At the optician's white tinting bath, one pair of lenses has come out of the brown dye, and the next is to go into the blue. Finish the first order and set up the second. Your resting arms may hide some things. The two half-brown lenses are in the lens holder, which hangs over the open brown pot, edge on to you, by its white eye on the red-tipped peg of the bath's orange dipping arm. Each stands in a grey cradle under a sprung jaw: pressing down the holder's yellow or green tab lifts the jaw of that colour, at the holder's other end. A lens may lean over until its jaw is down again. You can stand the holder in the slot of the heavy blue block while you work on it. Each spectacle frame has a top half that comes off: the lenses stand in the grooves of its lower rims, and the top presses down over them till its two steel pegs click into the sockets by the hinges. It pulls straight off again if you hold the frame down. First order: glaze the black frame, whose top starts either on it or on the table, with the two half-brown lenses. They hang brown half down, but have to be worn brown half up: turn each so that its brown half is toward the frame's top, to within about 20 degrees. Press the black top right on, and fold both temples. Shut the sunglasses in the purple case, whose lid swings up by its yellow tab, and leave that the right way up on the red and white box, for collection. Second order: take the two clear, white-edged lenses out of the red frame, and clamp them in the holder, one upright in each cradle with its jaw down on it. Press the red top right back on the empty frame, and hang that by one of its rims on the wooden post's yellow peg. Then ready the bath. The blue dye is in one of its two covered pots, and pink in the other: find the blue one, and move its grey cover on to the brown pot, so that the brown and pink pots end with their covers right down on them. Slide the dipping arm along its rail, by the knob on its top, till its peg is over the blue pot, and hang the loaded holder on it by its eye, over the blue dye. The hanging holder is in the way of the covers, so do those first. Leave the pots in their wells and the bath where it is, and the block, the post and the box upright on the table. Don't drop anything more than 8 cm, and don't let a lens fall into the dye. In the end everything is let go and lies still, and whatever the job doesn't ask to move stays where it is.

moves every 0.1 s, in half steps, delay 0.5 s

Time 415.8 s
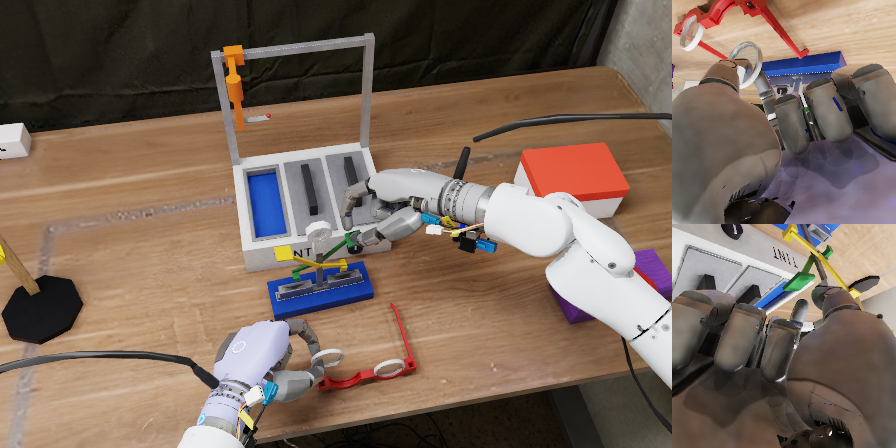C552 R507678384444581484527499404009e614653293 L490696347555581522467497594002e435654214

R525550505 L509558596504500501500
R518540502 L523554578
R514534501 L519538555
R510522500 L508516528
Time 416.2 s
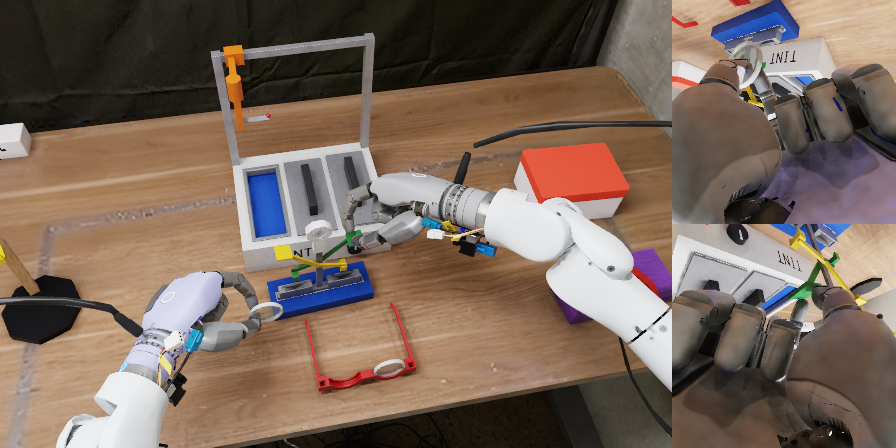C552 R508682385443581485527501404009e614653293 L473688359553581525466493594002e429652221

R507514497 L504504511
R504506499 L502498502
R503506496
R503508496
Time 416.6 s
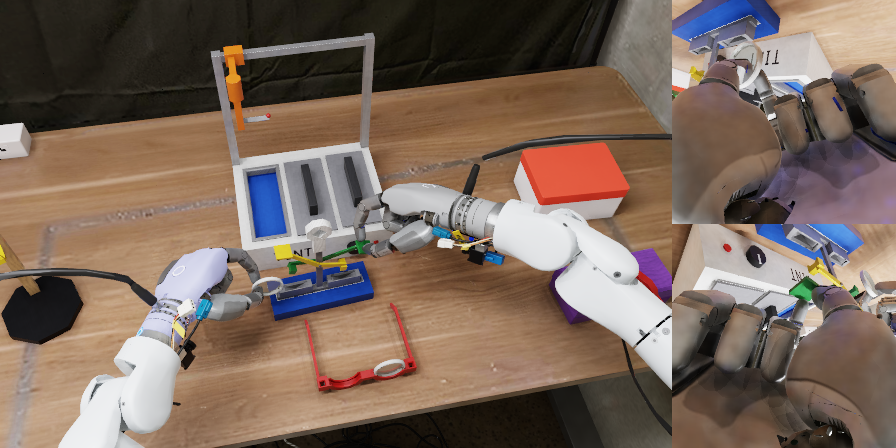C552 R512689387443581484527500404009e614653293 L473697375553581526466491594002e431656235

R503508496
R502506498
R502506498
R502504498
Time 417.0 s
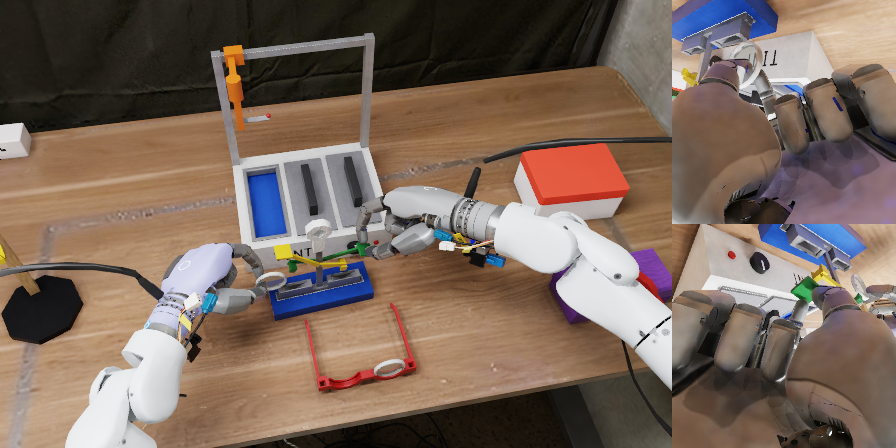C552 R513691387444581484527500404009e614653293 L474699377553581527466491594002e432656238

hold
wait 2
L499500504494500499500
L498500508488502498500
L506498511493502496500
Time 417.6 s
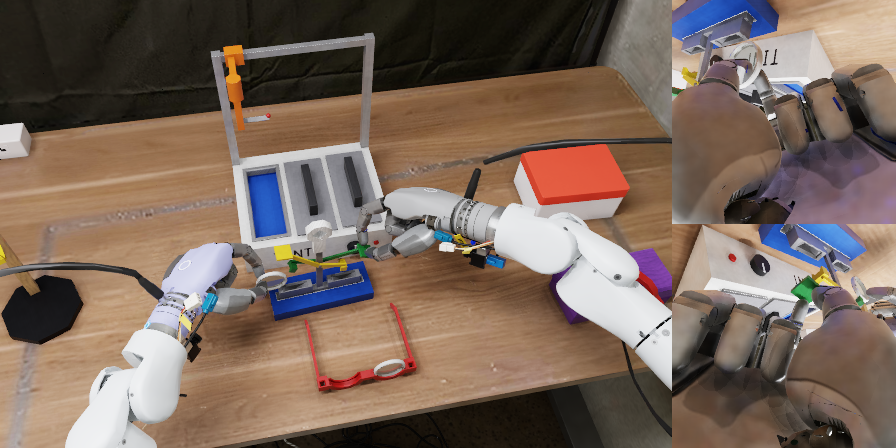C552 R513691387444581484527500404009e614653293 L474699377553580527466491594002e432656239

L512498511
L519506506
L519506506
L523508509
L527510510
L525512507
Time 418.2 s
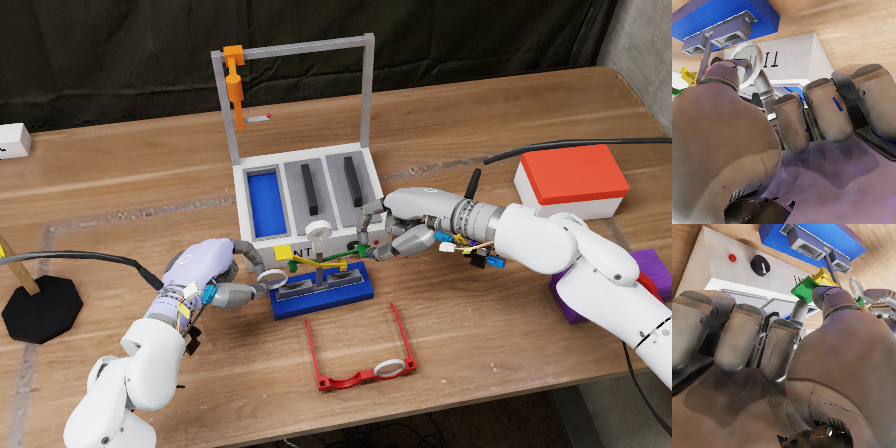C552 R513691387444581484527500404009e614653293 L475699378555581522468496595002e433656241

L521512506
L511512504
L504512501
L498508500
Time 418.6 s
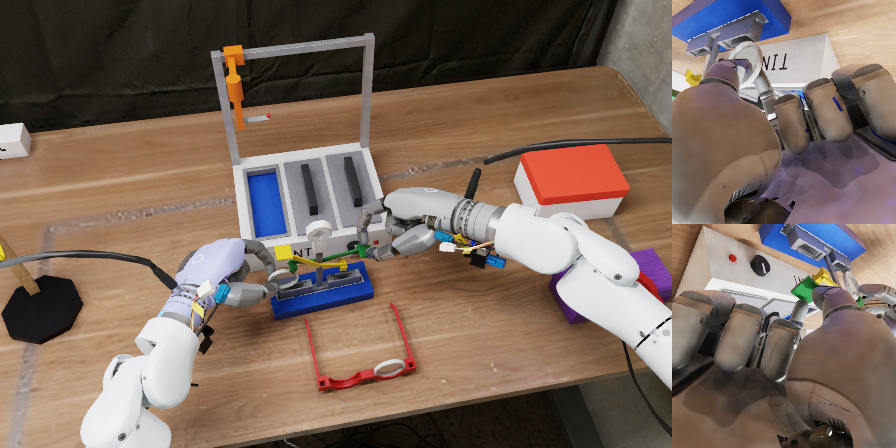C552 R513691387444581484527500404009e614653293 L479700379555581522468496595002e434657242

L500502502
hold
hold
hold
